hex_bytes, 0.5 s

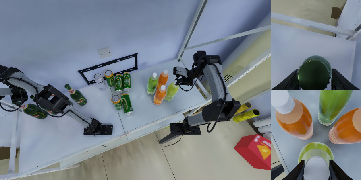R 267 674 422, -54 84 6, 11 -1 99, 29. L -704 685 288, -52 76 -39, -59 1 80, 39. Camera 929, 0 88 47, 100 0 0

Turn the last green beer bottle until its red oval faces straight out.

83B7F576C7847C195244E7E78AE7EF8657C671A9EF
